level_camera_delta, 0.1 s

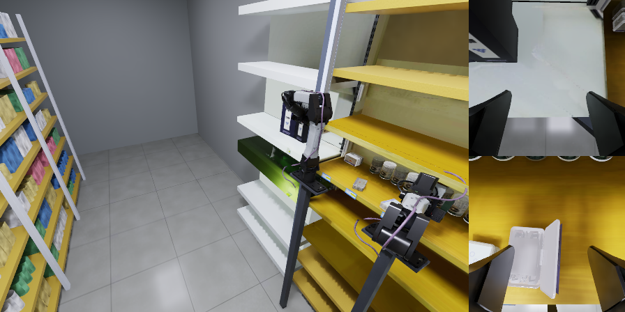R 801 645 694, 80 44 40, 45 -2 -89, 86. L 450 499 1314, 75 55 36, 45 -4 -89, 87. Camera 719, 0 49 87, 100 0 0

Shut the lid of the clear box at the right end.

R493510493500509503501 L500500500
